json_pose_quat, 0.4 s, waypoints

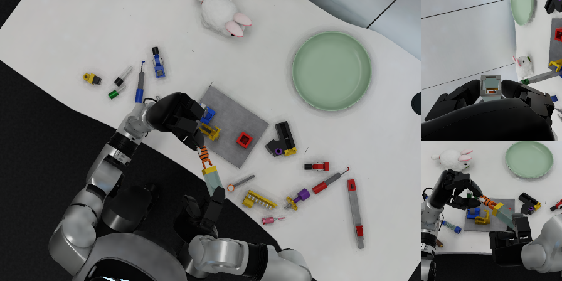R 230 -44 251, 97 15 -17, -20 21 -96, 23, tips -10 59 134, -11 91 131, -47 33 64. L 298 33 249, -15 -98 -16, 23 -19 95, 18, tips 4 69 123, 7 94 129, 44 39 55. Camera 242 -26 1392, 6 4 -100, 50 -87 0
{"right": {"position": [0.230, -0.044, 0.251], "rotation": [0.536, -0.519, 0.562, -0.358], "gripper": 0.023, "thumb": [-0.010, 0.059, 0.134], "index": [-0.011, 0.091, 0.131], "middle": [-0.047, 0.033, 0.064]}, "left": {"position": [0.298, 0.033, 0.249], "rotation": [0.635, 0.759, 0.042, -0.134], "gripper": 0.018, "thumb": [0.004, 0.069, 0.123], "index": [0.007, 0.094, 0.129], "middle": [0.044, 0.039, 0.055]}}

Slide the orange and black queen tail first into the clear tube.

{"right": {"rotation": [0.536, -0.519, 0.562, -0.357], "gripper": 0.000, "index": [-0.011, 0.091, 0.132]}, "left": {"position": [0.292, 0.027, 0.249], "rotation": [0.636, 0.760, 0.039, -0.132], "gripper": 0.000, "index": [0.007, 0.094, 0.130]}}
